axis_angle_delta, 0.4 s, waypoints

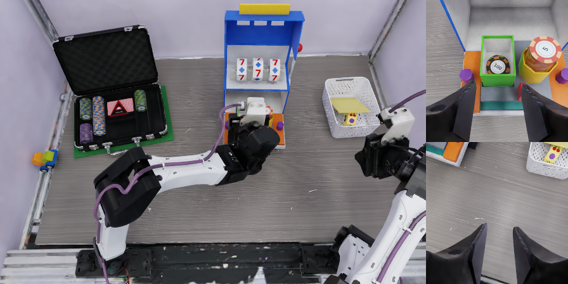R 197 -336 250, 79 21 -57, 26 -97 0, 30. L 344 -67 162, 96 -4 -28, -4 -100 0, 53. Camera -168 15 970, 49 1 -87, -1 -100 -2

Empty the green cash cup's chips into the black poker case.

right position: 0.0 0.0 0.0; rotation: 0.18 0.18 -0.97 0.1; gripper: 3.0
left position: 3.7 -0.2 -2.4; rotation: 0.20 -0.97 -0.13 0.5; gripper: 5.8
